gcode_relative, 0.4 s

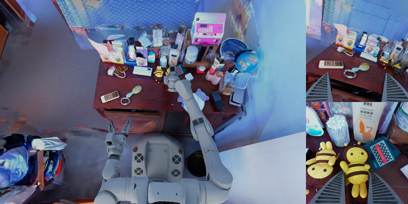R 750 -53 38, 56 0 -83, 0 -100 0, 54. L 361 264 179, 94 0 -35, 11 -96 27, 119. Camera 77 51 1323, 34 1 -94, 4 -100 0

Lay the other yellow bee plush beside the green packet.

T1 G91 G1 X1.6 Y-0.1 Z-12.2 A0.0 B-0.2 C0.0 S68.7
T2 G91 G1 X0.0 Y0.0 Z0.0 A0.0 B0.0 C0.0 S119.2
